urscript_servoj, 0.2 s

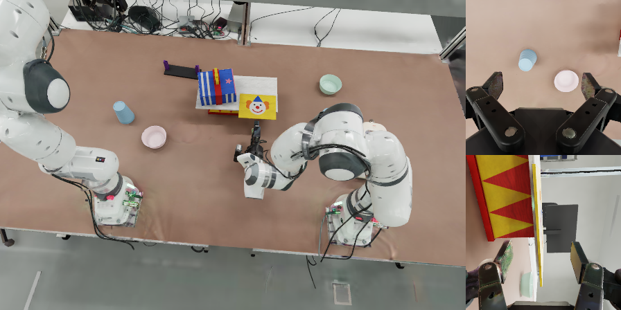R joints 77 34 4 -130 -100 91 79, 332 -80 125, 100 2 -2, 2 -4 100, 61. L joints -2 -5 -4 -91 1 87 0, 522 499 501, -1 2 -100, -6 -100 -2, 85. Camera -292 -4 1190, 40 2 -92, 8 -100 2
servoj([1.3497, 0.5989, 0.0617, -2.2771, -1.7520, 1.5806, 1.3812]) # right
rq_move(73) # right
servoj([-0.0322, -0.0821, -0.0629, -1.5893, 0.0202, 1.5197, -0.0003]) # left
rq_move(0) # left

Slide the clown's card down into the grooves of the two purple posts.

servoj([1.3438, 0.6320, 0.0421, -2.2442, -1.7815, 1.5882, 1.3490]) # right
rq_move(76) # right
